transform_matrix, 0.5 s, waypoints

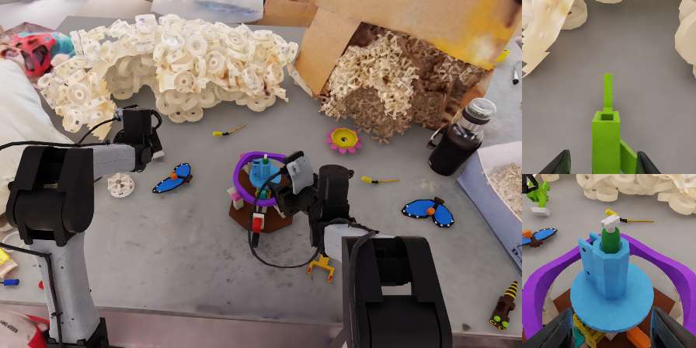R 416 -83 127, 68 64 -35, 69 -73 -1, 50. L 553 331 73, 70 44 -56, 53 -85 -1, 41. Camera -48 -95 761, 60 7 -80, 12 -99 0
right matrix: 0.259 0.686 0.680 0.416 0.235 -0.728 0.644 -0.083 0.937 -0.007 -0.350 0.127; gripper: 0.050
left matrix: 0.477 0.533 0.699 0.553 0.295 -0.846 0.444 0.331 0.828 -0.005 -0.561 0.073; gripper: 0.041

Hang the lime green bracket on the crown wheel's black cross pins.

right matrix: 0.254 0.686 0.682 0.416 0.240 -0.728 0.642 -0.083 0.937 0.001 -0.350 0.128; gripper: 0.051
left matrix: 0.469 0.526 0.710 0.570 0.287 -0.851 0.440 0.338 0.835 -0.003 -0.550 0.071; gripper: 0.042
